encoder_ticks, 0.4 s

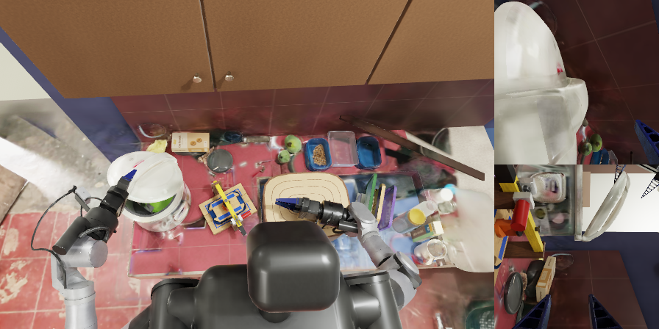R joints -18 -38 30 -66 32 -66 -124, 351 -76 184, 21 98 -1, 0 1 100, 34. L joints 23 50 44 -126 83 53 37, 388 410 369, 88 -18 -45, 33 -46 83, 103. Camera 8 49 1307, 41 -2 -91, -5 -100 -1
1840,1617,2391,1300,2413,1295,641,34,2312,2613,2554,611,2988,2647,2474,103

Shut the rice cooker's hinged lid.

1840,1617,2391,1300,2413,1295,641,34,2375,2488,2556,617,3023,2606,2642,103
